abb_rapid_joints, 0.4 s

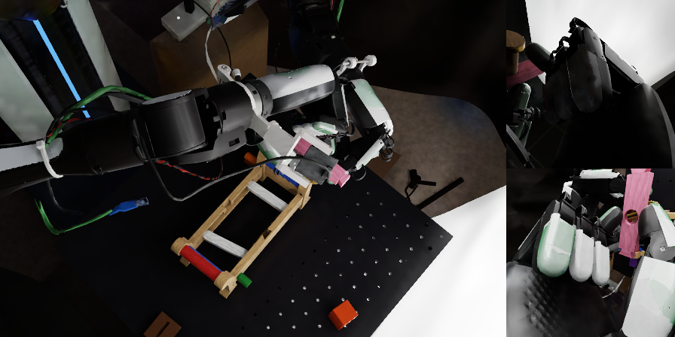R joints 11 -88 79 -140 43 20, 507 79 270, 25 4 -97, 5 -100 -3, 18, tips 38 93 69, 39 50 73, 24 75 5, 40 72 -8, 55 70 -19. L joints 36 -56 64 -29 -40 6, 505 86 230, 8 -98 20, 100 9 1, 32, tips 17 -102 82, 18 -43 83, 14 -73 18, 31 -73 7, 48 -74 -3. Camera 647 -201 913, -28 30 -91, 73 68 0
T_ROB_R: MoveAbsJ [11.0,-88.3,78.8,-139.7,43.0,20.2], vmax, fine, tool0;
T_ROB_R: g_MoveTo 17.8;
T_ROB_R: Set_thumb [38.2,93.3,69.0];
T_ROB_R: Set_index [39.4,49.8,73.3];
T_ROB_R: Set_middle [23.8,74.7,5.0];
T_ROB_R: Set_ring [40.0,72.2,-7.7];
T_ROB_R: Set_little [55.2,70.5,-19.5];
T_ROB_L: MoveAbsJ [36.1,-56.4,64.4,-28.9,-39.7,6.1], vmax, fine, tool0;
T_ROB_L: g_MoveTo 32.2;
T_ROB_L: Set_thumb [17.0,-101.8,81.6];
T_ROB_L: Set_index [17.5,-43.1,82.8];
T_ROB_L: Set_middle [14.2,-73.1,17.6];
T_ROB_L: Set_ring [30.9,-73.5,7.4];
T_ROB_L: Set_little [47.7,-73.6,-3.0];

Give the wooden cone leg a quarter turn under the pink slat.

T_ROB_R: g_MoveTo 0.0;
T_ROB_R: Set_thumb [38.3,94.0,69.1];
T_ROB_R: Set_index [39.4,49.5,73.3];
T_ROB_R: Set_middle [23.3,74.6,4.4];
T_ROB_R: Set_little [55.1,70.5,-19.5];
T_ROB_L: MoveAbsJ [34.9,-56.9,63.9,-30.1,-38.7,7.5], vmax, fine, tool0;
T_ROB_L: g_MoveTo 9.2;
T_ROB_L: Set_thumb [17.3,-99.9,81.3];
T_ROB_L: Set_index [17.6,-43.8,82.6];
T_ROB_L: Set_middle [14.2,-73.1,17.7];
T_ROB_L: Set_ring [30.8,-73.5,7.4];
